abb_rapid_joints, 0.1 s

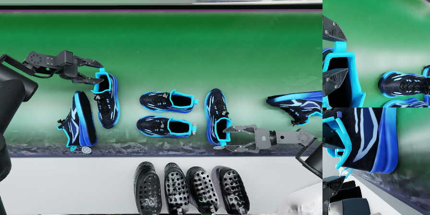R joints 86 -112 -17 -81 123 56 -40, 264 -273 116, -3 87 -49, -100 0 6, 53. L joints 103 143 58 -35 62 -29 -62, 549 249 111, 8 -69 -72, -100 -4 -6, 53. Camera 306 -7 850, 13 0 -99, 0 -100 0
T_ROB_R: MoveAbsJ [86.1,-112.2,-16.9,-81.3,122.8,56.2,-40.4], vmax, fine, tool0;
T_ROB_R: g_MoveTo 52.7;
T_ROB_L: MoveAbsJ [103.3,143.0,58.4,-35.2,62.4,-29.0,-61.5], vmax, fine, tool0;
T_ROB_L: g_MoveTo 53.0;

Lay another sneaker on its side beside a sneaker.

T_ROB_R: MoveAbsJ [87.7,-113.1,-17.5,-80.5,123.0,56.8,-39.4], vmax, fine, tool0;
T_ROB_R: g_MoveTo 53.6;
T_ROB_L: MoveAbsJ [104.6,144.2,58.9,-33.1,63.0,-29.6,-62.0], vmax, fine, tool0;
T_ROB_L: g_MoveTo 54.0;
